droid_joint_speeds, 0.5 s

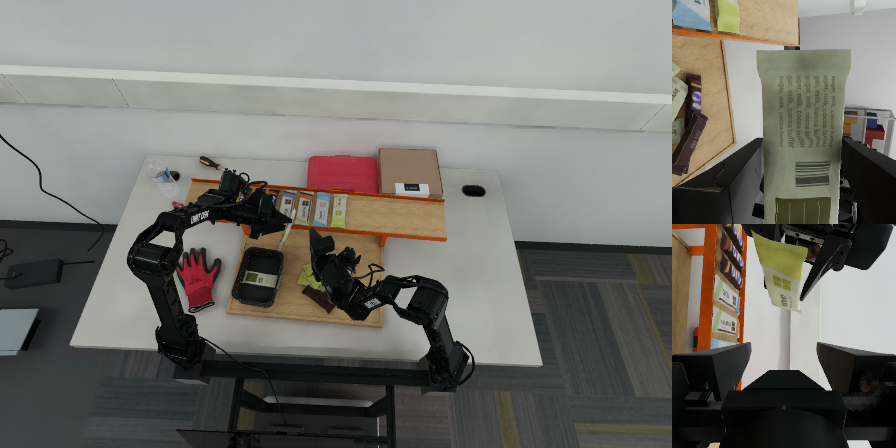R joints 62 116 42 69 34 94, 308 35 312, 88 46 -8, 8 2 100, 67. L joints -9 111 65 -19 67 -24, 351 118 310, 2 -94 -34, -4 -34 94, 43. Camera -164 -39 1213, 51 1 -86, 7 -100 3

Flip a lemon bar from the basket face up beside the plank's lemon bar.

[0.04, 0.34, 0.35, 0.25, 0.15, 0.09, 0.15, -0.04, 0.26, 0.13, 0.46, 0.29, -0.46, 0.64]
